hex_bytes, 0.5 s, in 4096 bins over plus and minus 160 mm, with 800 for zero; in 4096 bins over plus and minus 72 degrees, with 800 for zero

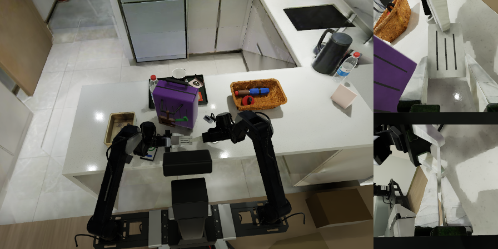R 9 947 529, -92 40 3, 36 79 49, 3. L -52 964 539, 97 20 12, -1 53 -85, 45. Camera 1018, -2 83 55, 100 2 0

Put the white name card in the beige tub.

800800800800800800560800800800800800800FFF
